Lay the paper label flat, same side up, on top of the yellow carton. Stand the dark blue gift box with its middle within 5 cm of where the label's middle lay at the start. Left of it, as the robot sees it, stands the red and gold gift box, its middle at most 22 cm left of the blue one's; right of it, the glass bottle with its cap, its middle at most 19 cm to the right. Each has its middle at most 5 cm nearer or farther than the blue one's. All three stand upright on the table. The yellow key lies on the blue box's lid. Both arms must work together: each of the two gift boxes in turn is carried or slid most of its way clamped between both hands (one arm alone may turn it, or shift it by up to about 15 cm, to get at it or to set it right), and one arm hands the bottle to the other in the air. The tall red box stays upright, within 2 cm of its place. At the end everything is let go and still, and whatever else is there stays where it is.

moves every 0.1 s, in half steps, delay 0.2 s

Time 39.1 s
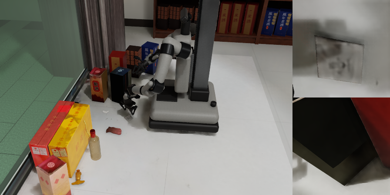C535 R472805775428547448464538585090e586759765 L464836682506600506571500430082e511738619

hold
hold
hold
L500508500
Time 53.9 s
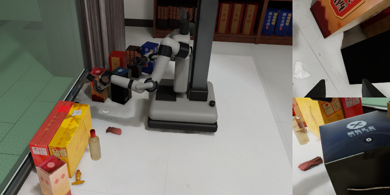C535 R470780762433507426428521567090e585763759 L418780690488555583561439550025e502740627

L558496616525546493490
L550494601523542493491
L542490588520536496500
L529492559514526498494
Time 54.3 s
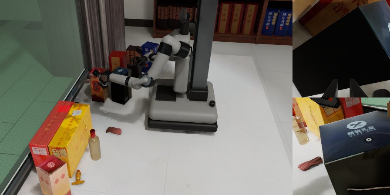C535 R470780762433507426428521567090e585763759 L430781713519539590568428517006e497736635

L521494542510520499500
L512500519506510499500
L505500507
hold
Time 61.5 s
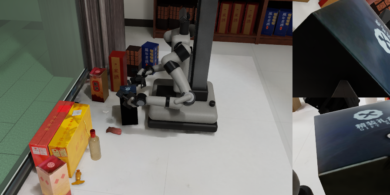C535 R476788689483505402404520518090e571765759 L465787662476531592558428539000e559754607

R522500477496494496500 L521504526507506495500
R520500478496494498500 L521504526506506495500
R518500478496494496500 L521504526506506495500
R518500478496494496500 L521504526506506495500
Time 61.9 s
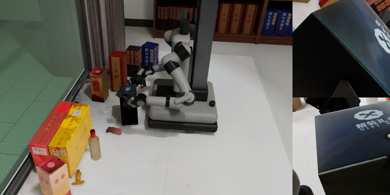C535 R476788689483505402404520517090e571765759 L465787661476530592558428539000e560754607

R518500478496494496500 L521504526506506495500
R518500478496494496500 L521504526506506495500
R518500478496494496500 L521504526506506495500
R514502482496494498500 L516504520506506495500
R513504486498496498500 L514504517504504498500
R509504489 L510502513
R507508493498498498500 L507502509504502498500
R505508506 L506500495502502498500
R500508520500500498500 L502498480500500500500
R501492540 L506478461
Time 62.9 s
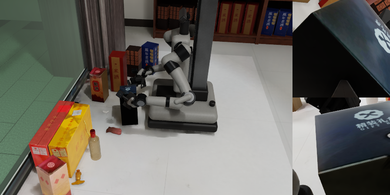C535 R476788689484505401403519517090e571765759 L465787661476530592558428539000e560753607

R506474552 L506460449
R492462567514496502500 L485450476502504498500
R477462577528494503500 L460450503504508496500
R448466588543494509500 L420456541506510497500
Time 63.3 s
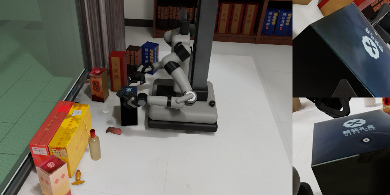C535 R475783699484508402403518518090e570762765 L465781654477530593558428538000e557751605

R428470589552492516500 L390466559504510500500
R420480590556494516500 L388476581504510500500
R414478592556496514500 L387478583502506500500
R412478593551502510500e420434555 L399484598504506498500
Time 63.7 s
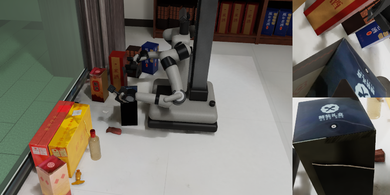C535 R462776716486538409401502517090e560754777 L449775667486525596558423529000e538749607

R408472591549504508500 L408490607504504498500
R410472589547506509500 L416494614506502495500
R410468589547506509500 L425502621505500493500
R415466584547502509500 L434506624506496495500
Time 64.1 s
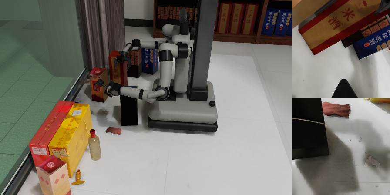C535 R444770734480566427402489517090e544742785 L431775687491523597555420524000e517748619

R417464584547498509500 L438506628507492495500
R428464573541496507500 L451508612507490495500
R438468555537494506500 L463510599507490495500
R460480535527496505500 L474508567506492497500
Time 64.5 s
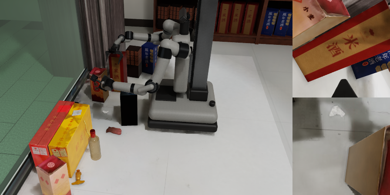C535 R428764751476584452403479511090e532730787 L420778711488519597550416523000e505747636

R472486523517498504500e478464501 L481506546502494498500
R487496512508498501500e488474503 L486502522
R495504509 L493502507
R497502508 L494502499
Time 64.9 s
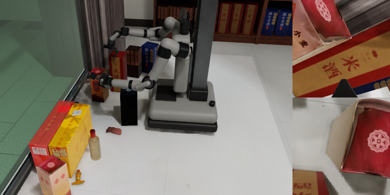C535 R422761755477590463403476504090e526723787 L417779722485516597547415522000e501746645

R499504506 L496504498
R499506506 L496504498
R499506506 L496504498
R498506504 L496504498
R498504504 L496504498
R499504506 L496504498
R499504506 L496504498
R499506506
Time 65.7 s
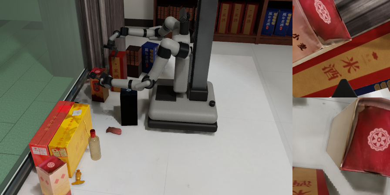C535 R422761755476590463403476504090e525722787 L417779722484517597547415522000e501746646

R498506504
R498506504
R498504504
R498504504
R498506504
R498506504
R498504504
R498504504
R498504504
R498504504
R498506504
R498504504
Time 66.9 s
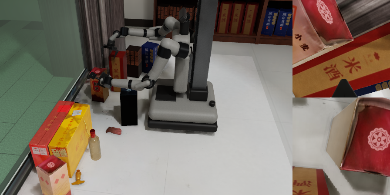C535 R422761756476590463403476504090e525722787 L416779722484517597547415523000e501746646

R498504504
R500504502
R500504502
hold
B504496504
B508493508
B511490511
B513488513
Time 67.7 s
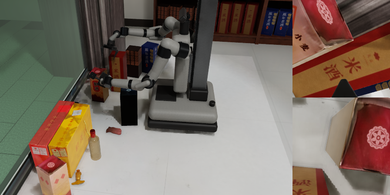C535 R422761756476590464403476505090e525722788 L416779721484517597547415523000e501746646

B514487514
B514486513
B514486513
B514486513
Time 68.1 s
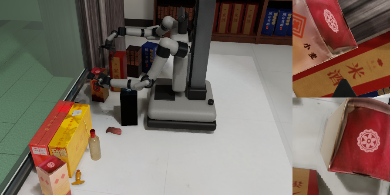C535 R417761755477590463403476502090e520722790 L413779721481517597547415524000e499746648

B514487513
B514487513
B514487513
B514487513
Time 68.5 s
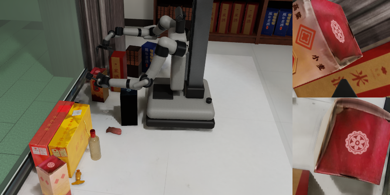C535 R412761755478590462403476499090e513722792 L408779720478517596546415525000e497746650

B514486513
B513486513
B513486513
B513487513
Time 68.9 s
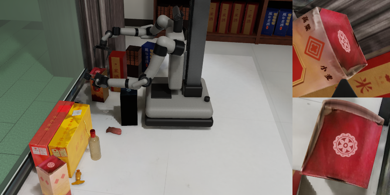C535 R407761754479590462403476496090e507722795 L404779719476517595545415527000e495746652

B514487513
B510490509
B507493505
B504496503
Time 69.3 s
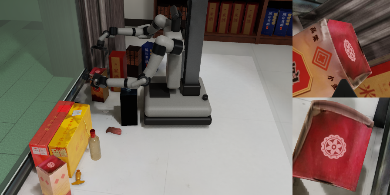C535 R402761754480590461403476494090e502722797 L401779719473517595545415528000e493746653

hold
hold
hold
hold
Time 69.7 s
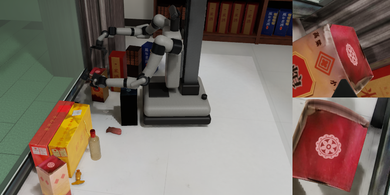C535 R401761754480590461403476493090e500722797 L400779719473517595544415528000e493746654

R498510508 L500502504500498500500
R496518516500496502500 L500504506
R492532532502492506500 L500508514502494498500
R488542544504492510500 L500514520502492498500
R490560550504492508500 L500520526504492498500
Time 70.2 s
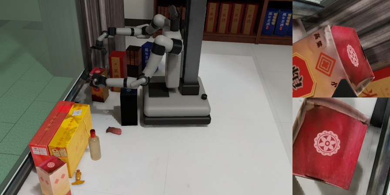C535 R400763757479589460404473490090e500723797 L399780720471518594544415530000e493747655

R490568552504490508500 L500520528502492498500
R486570540504492508500 L496526532502494496500
R486572522502492508500 L498538536502494496500
R488570496500494504500 L496542536
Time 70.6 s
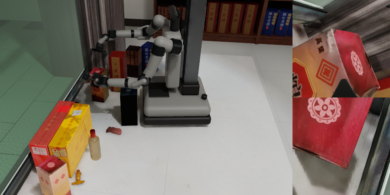C535 R397775768475589462407467484090e500725796 L398783725466517593542414531000e494749659

R490566484 L496538538
R490548470 L500530536
R490536466 L498514536
R492520472 L498504528
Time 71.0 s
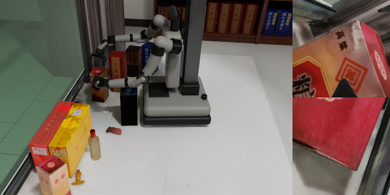C535 R395787767474589462408466482090e498729791 L398792731464518592539414532000e492748664

R496510478 L502500520
R494500474498496502500 L506496520502502500500
R494496464496496502500 L508494524504502500500
R492494456494496502500 L510492530504504498500
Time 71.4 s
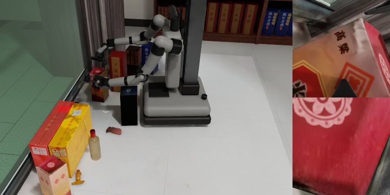C535 R394790763475589461408466482090e496730789 L397792735464517592540414531000e491746667

R492492452494494502500 L512492536506504498500
R494492456494494502500 L510492532506504500500
R496494458494494502500 L512490530506504500500
R496494458494494502500 L514490530504506498500
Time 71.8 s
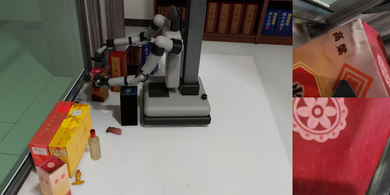C535 R394790762475589461408466482090e496731788 L397792736463516592540414531000e490746668

R496494458494494502500 L516494528504506498500
R496494458494494502500 L516494528504506498500
R496494458494494502500 L516494528506506498500
R496494458494494502500 L516494530506506498500
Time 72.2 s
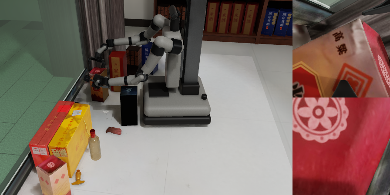C535 R394790762475589461408466482090e496731788 L397792736463517591540414532000e490746668

R496492458494494502500 L516494530506506498500
R498494458494494502500 L514492530506506498500
R496492458494494502500 L514488530506506498500
R494490456492494502500 L514486532506506500500
R496484454492494502500 L514482532506506500500
R496478454492494504500 L516478530506508498500
R498468446492494504500 L516468522506510498500
R500462438492496502500 L518466514506510498500
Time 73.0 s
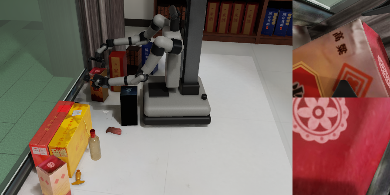C535 R393789762474589461408466482090e496731788 L396791736463517591540414532000e491746668

R502462420492498502500 L516466496506512498500
R506464412492498502500 L518470486506514498500
R511468394492500502500 L520476468506516498500
R515470386492502502500 L518478458506518498500
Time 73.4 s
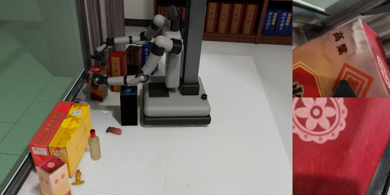C535 R394785757473589463407466486090e497731789 L396786731466517593541414530000e491746664

R517472376492494502500 L524482450506512498500
R517476376492488504500 L530484448506504498500
R519480376492484504500 L540492444506496498500
R519478376492480504500 L548508440504492494500
